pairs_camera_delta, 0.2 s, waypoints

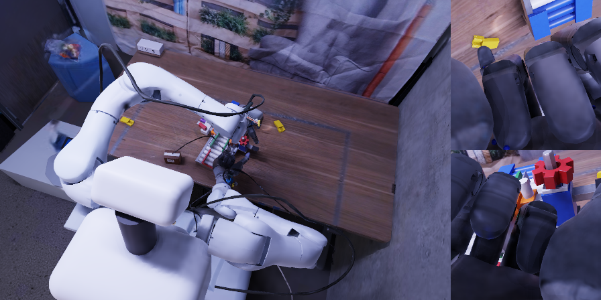R 66 6 1272, 57 -79 21, 63 26 -73, 64, tips -59 -126 242, -54 -204 242, -19 -136 143, 4 -133 146, 21 -137 140. L 119 -62 1197, -9 54 83, 11 -83 55, 60, tips -88 131 218, -89 205 217, -35 142 113, -14 142 110, 7 145 107. Camera 1221, 0 -51 -86

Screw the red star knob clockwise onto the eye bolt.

R: position x=+0 y=+0 z=+0 rotation rx=+0.0 ry=+0.0 rz=+0.0 grip=+2 thumb thumb_x=+0 thumb_y=+0 thumb_z=+0 index index_x=+0 index_y=+0 index_z=+0 middle middle_x=+0 middle_y=+0 middle_z=+0 | L: position x=-24 y=-4 z=+22 rotation rx=+4.4 ry=-3.6 rz=-0.1 grip=-1 index index_x=+0 index_y=+1 index_z=+0 middle middle_x=+0 middle_y=+0 middle_z=+0
